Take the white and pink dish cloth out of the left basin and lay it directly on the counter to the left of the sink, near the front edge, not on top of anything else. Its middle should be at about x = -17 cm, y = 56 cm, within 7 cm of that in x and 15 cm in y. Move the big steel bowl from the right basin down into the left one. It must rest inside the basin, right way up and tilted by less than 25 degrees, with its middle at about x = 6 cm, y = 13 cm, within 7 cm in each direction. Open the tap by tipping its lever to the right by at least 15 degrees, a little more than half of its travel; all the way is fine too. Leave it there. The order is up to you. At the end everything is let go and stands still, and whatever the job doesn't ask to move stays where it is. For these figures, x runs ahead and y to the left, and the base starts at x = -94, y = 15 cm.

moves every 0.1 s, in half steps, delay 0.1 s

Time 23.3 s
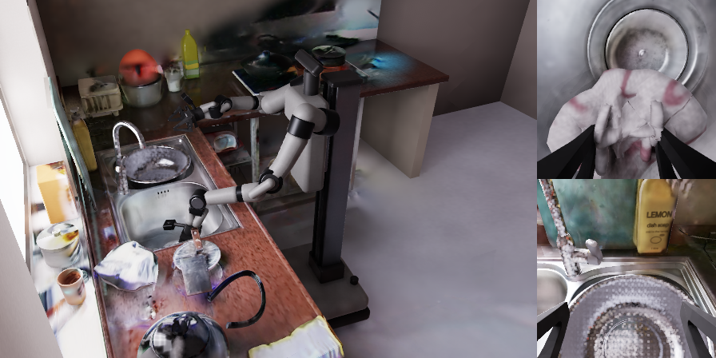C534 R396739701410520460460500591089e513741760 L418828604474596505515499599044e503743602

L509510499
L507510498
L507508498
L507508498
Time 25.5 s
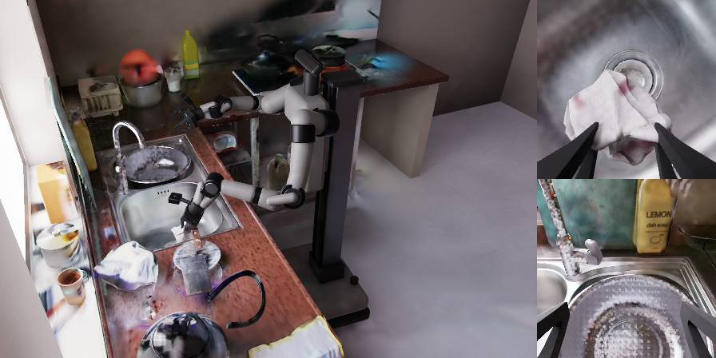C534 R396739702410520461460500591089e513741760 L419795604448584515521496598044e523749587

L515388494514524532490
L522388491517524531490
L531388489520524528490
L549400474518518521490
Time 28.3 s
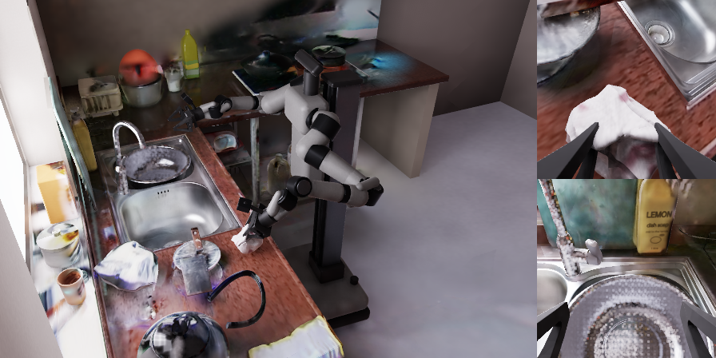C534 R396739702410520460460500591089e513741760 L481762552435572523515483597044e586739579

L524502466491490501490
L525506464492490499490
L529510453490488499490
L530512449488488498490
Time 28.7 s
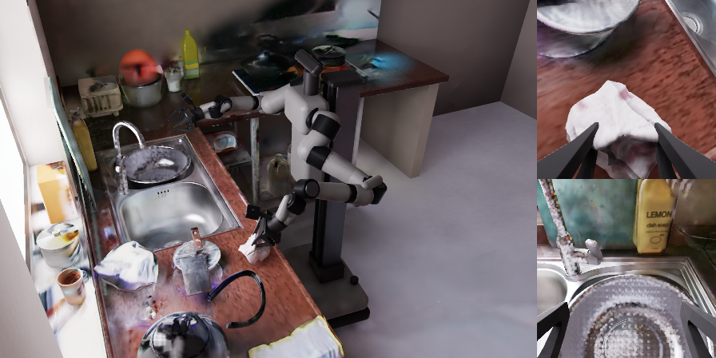C534 R396739702410520460460500591089e513741760 L488764543435575511505490599044e589739582

L520508467492492499490
L509512480494496500490e497520509
L501518485494498498490e493522508
L495520496498498499490
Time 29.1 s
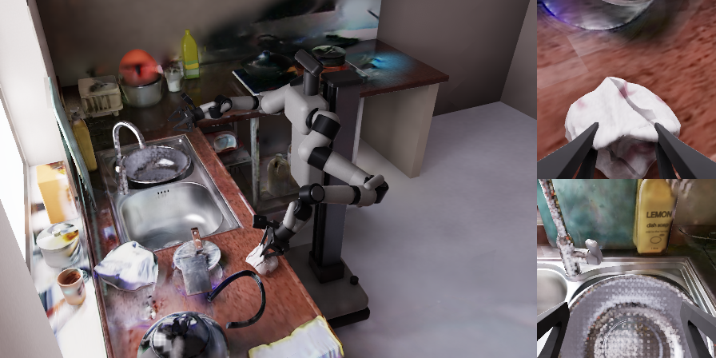C534 R396739702410520460460500591089e513741760 L494770535437578503498494600044e591740584

L491506495496500501490
L492504493
L491506495496500501490
L491506495
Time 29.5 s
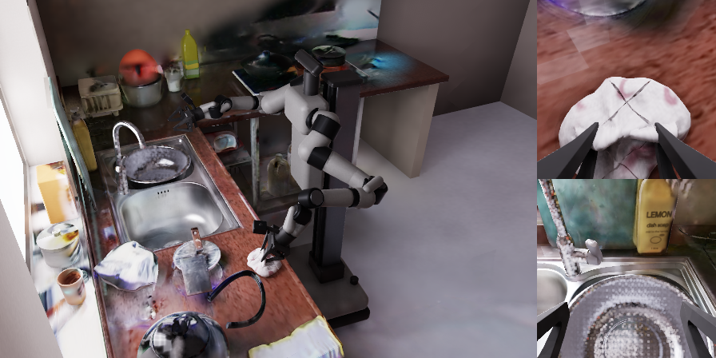C534 R396739702410520460460500591089e513741760 L494773535438579503497495600044e590742584

L494506494496500501490
L494506494494498500490e490518505
L493502496e488520504
L491498501
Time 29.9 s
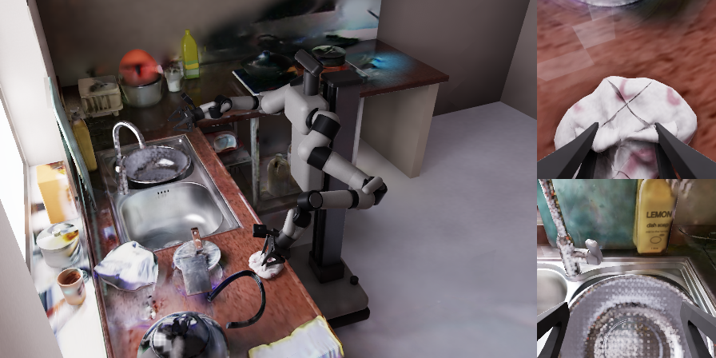C534 R396739702410520460460500591089e513741760 L495776532440580499495498600044e590742584

L490494505
L490494505
L490494505
L490494505
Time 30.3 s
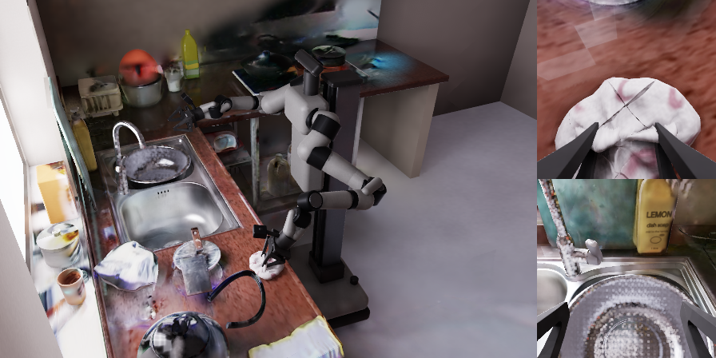C534 R396739702410520460460500591089e513741760 L495776532440580499495498600044e590743585

L492496506
L495496503
L497498501
hold
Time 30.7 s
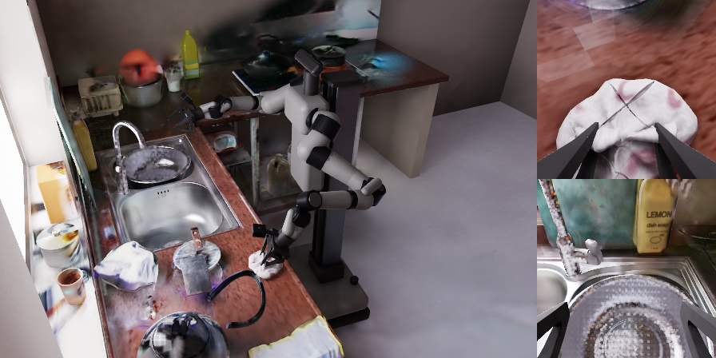C534 R396739702410520460460500591089e513741760 L494776533439579499496498600044e589744585

hold
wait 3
L500500500500500500534
L500502500500500500534
L500502500500500500531
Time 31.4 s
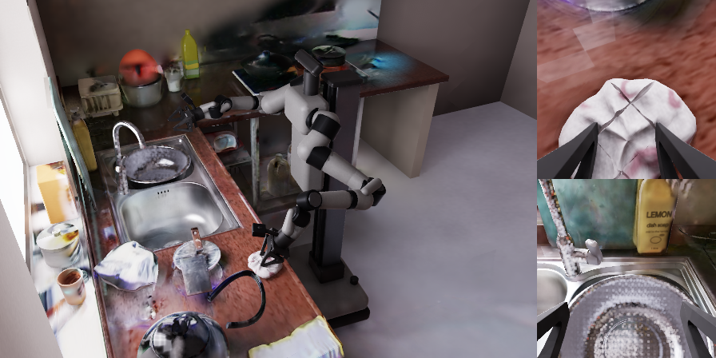C534 R396739702410520460460500591089e513741760 L494775533439579499496498600056e589744585

L502504501501500498512
L504510501
L503510503
L503510503
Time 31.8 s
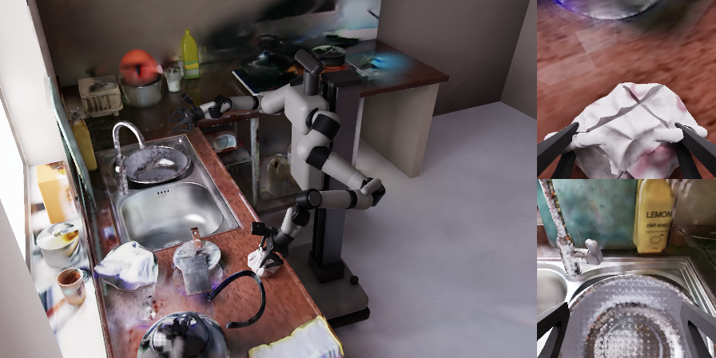C534 R396739702410520460460500591089e513741760 L493774532438579498496499600075e589744585

L503508503
L503508503
L501508503
L502508501
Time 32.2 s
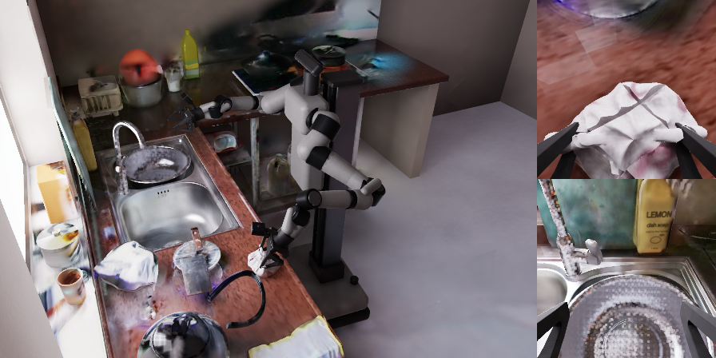C534 R396739702410520460460500591089e513741760 L493774532439579498496499600076e589744585

L501506503
L501504503
L502504501
L502504501
L501504503
L502504501
L500504500
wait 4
L500504500502500501515
L500504500502500501515
L499502502500500500511
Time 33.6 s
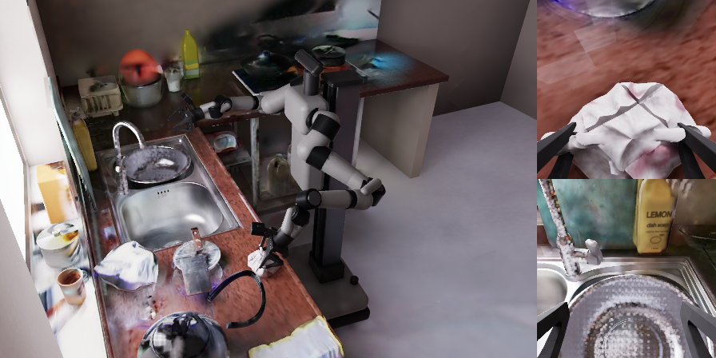C534 R396739702410520460460500591089e513741760 L493774533439579499497499600082e589744585

L502504501500500500505
L502506501
L502506501
L501506503
L501506503
L502506501
L502506501
L501506503
L501506503
L502506501
L502506501
L502506501
L502506501
L501506503
L501506503
L502506501
L502506501
L502506501502500501471
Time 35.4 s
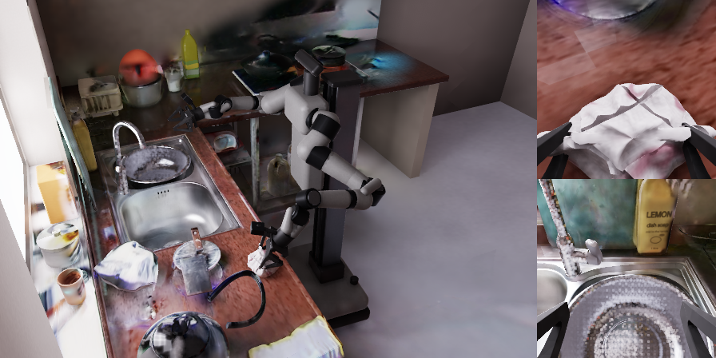C534 R396739702410520460460500591089e513741760 L493774533439579499497499600087e589743584

L501506503502500501471
L500502500500500500482
L496490492
L496490494
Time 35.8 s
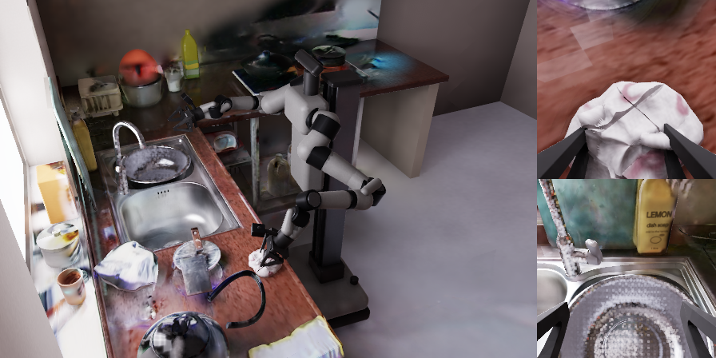C534 R396739702410520460460500591089e513741760 L494776534440580501497497600056e589744585

L496492494
L496492494
L501482496
L505470497
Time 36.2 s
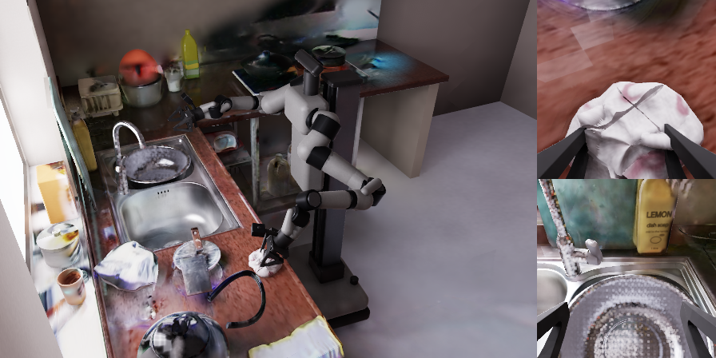C534 R396739702410520460460500591089e513741760 L494775533440580500496497600056e589743585

L508462501
L509460505
L502474507
L499498508
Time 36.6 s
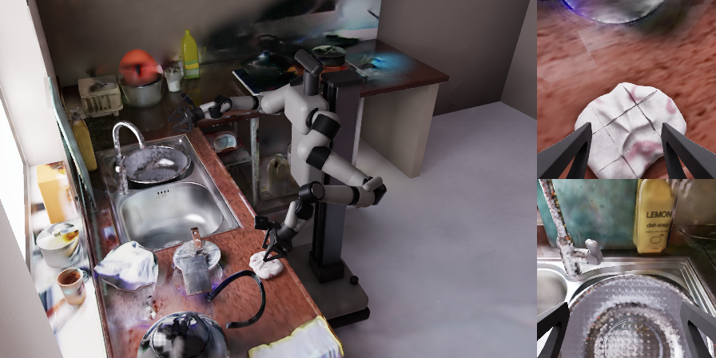C534 R396739702410520460460500591089e513741760 L496767532439579498495499600056e589742584

L499508508
L499508508
L497508508
L497506508
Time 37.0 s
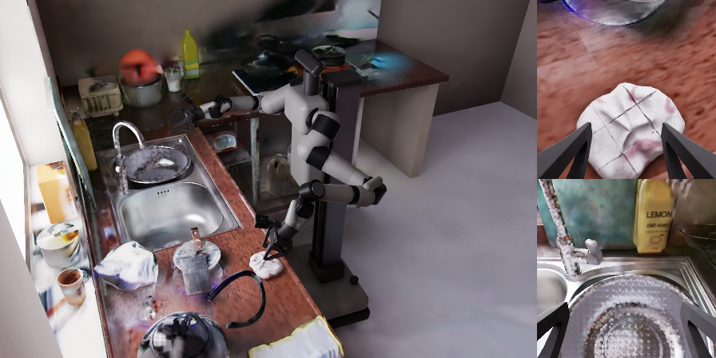C534 R396739702410520460460500591089e513741760 L496766532439579498495499600056e589742584

L498506506
hold
hold
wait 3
R497522516501512490460 L501482496499496508500
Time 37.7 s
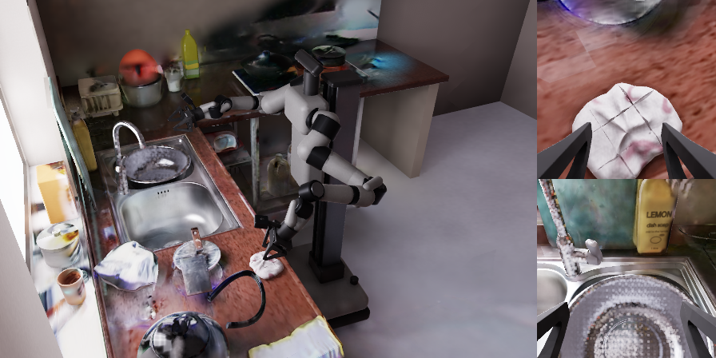C534 R396739702410520460460500591089e512741759 L496767533439579499496498600056e589742585

R495540532503524480460 L504460493499490516500
R494548542502528475464 L506442487498484525500
R492546544502528475484e492620385 L505436485497482527500
R490542543495532477500e485622358 L504432482495480526500
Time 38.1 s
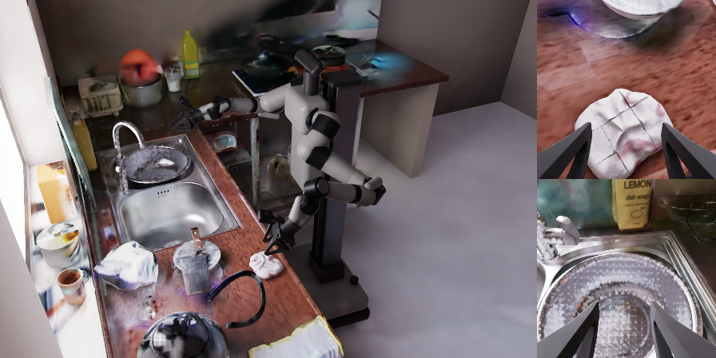C534 R395748709410535476474500597039e511747754 L497760533431573496491496599056e589745588

R490534535491530478500 L506432481494480525500
R491536533493528478500 L504458487494488517500
R491544539493530477500e463538390 L503484491497494508500
R492554537490528473500 L500494494
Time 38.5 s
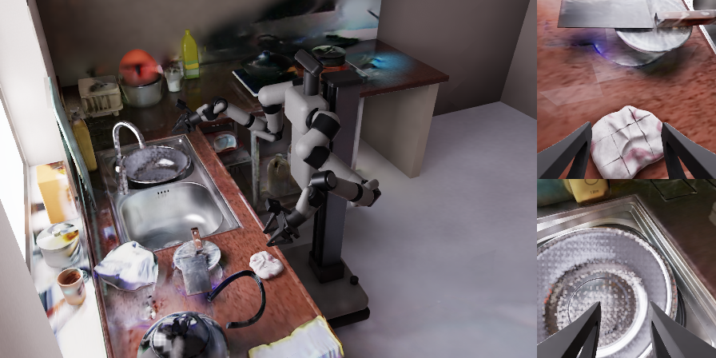C534 R394756718413550494496504600038e506763730 L497751531424563488482497598056e587750592

R489554532488526473500 L500494494
R485552531489522475500 L501494492
R485546526488520479500 L501496492
R488540523491516482500 L500498494
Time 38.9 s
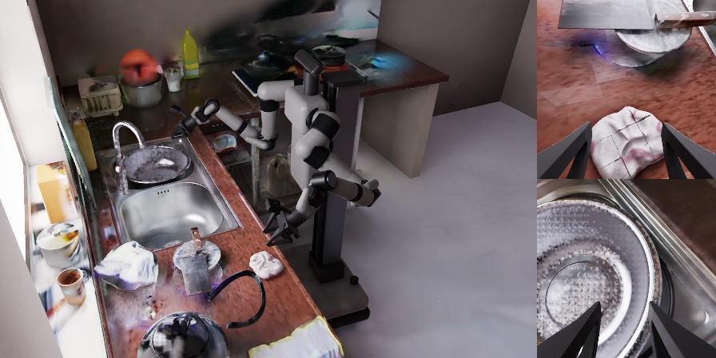C534 R392767724424565503514511598038e498765715 L497750531423563488482497598056e587750592

R489532515492510485500 L501498496
R491528514494506487500 Le508494496
R493522515495506490500e477492473 Le510494497
R494520511496506492500e481494468 L501504498
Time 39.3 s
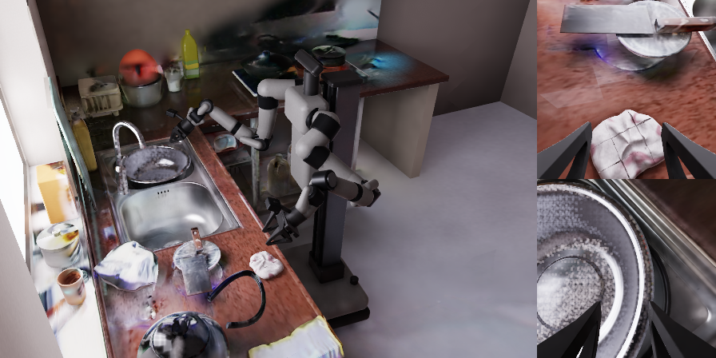C534 R390774728431572505522514597038e493763710 L497749531422562487481497598056e587750592

R492516499493502496500 L503506499
R494516500494502494500 L503504499
R497516508496504494500 L501504498
R496514505496502494500 L500502500
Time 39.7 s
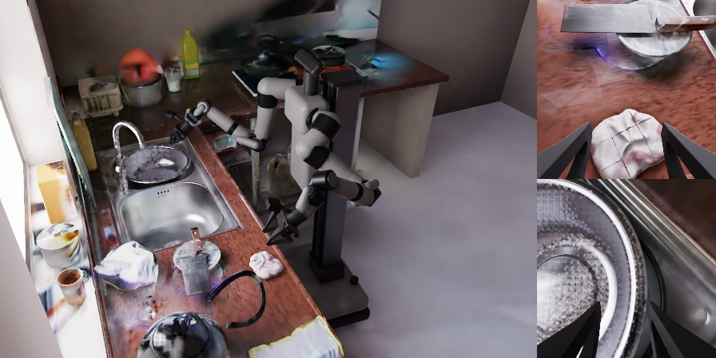C534 R388777729434575504525516596038e490761707 L497749531423562487481497598056e587749591

R496514505497502495500e487494481
R498508506e491496482
hold
R499500496
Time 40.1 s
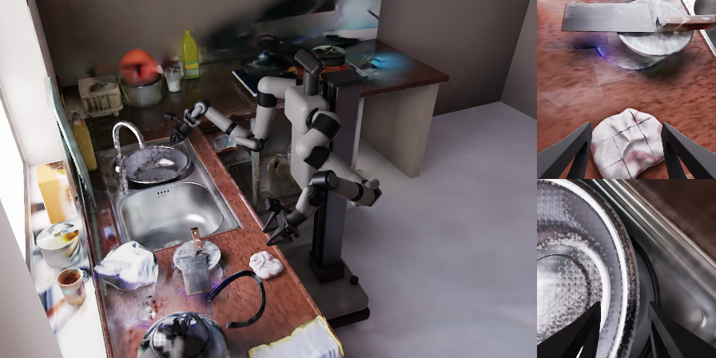C534 R388779731437577505527515595038e488760705 L497749531423562487481497598056e588749591

hold
hold
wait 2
R485518501
R474534502
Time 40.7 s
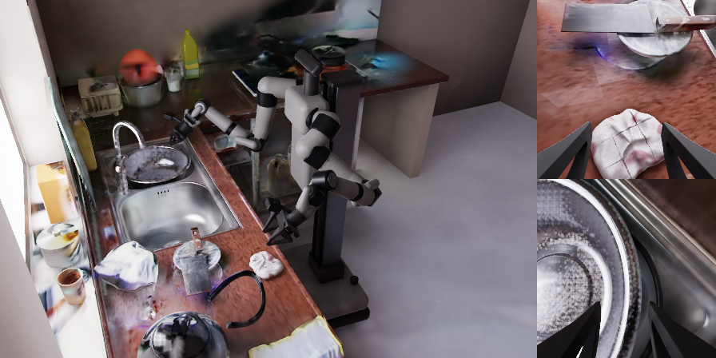C534 R388779730437577504527516595038e488760705 L497749531423562487481497598056e588749591

R478532503
R480524502
R478516503
R481518506
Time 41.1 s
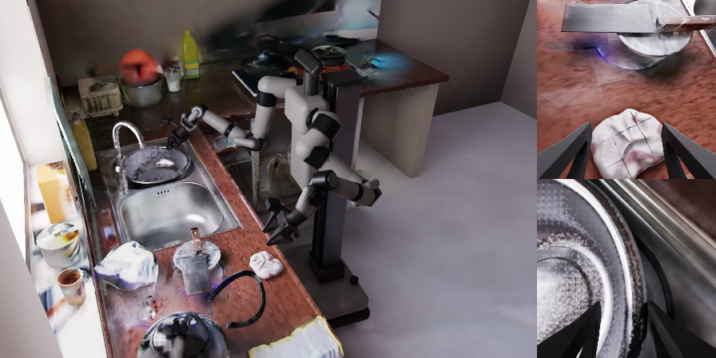C534 R384785729437578502527519594038e487759704 L497749531423562487481497598056e588749591

R485516506e492496493
R487514506e492496491
R486510504
R487514500
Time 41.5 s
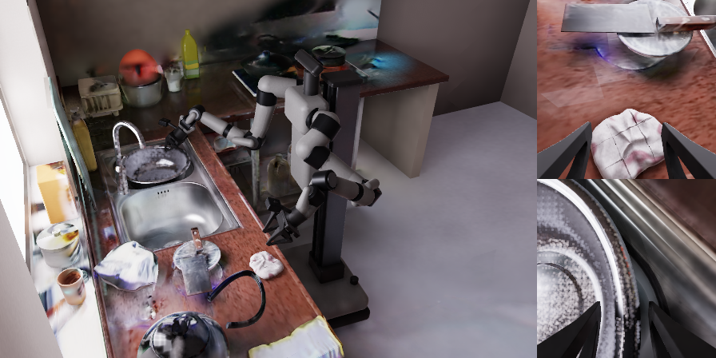C534 R381788731437578504527517595038e485758704 L497749531423562487481497598056e588749591

R489514502
R490512503
R492506504502500501462
R496502505502500501462
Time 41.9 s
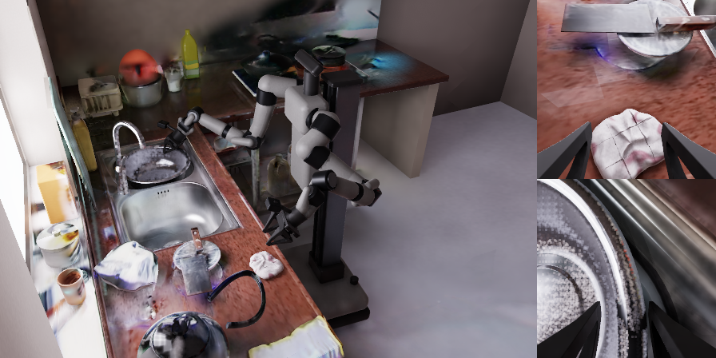C534 R380790730437578503527518595031e484757704 L497749531423562487481497598056e588749591

R497500503502500501477
R497500503502500501481
R499500504502500501481
R499500504502500501481
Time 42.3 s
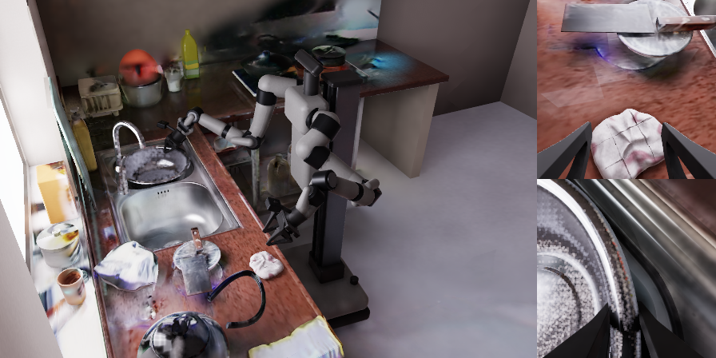C534 R379790730437578503527518595020e484757704 L497749531423562487481497598056e588749591

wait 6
R503480503497498503490
R509460505493494508490
R513434504487490513490
R516422508485490514490
R514412503482484515490
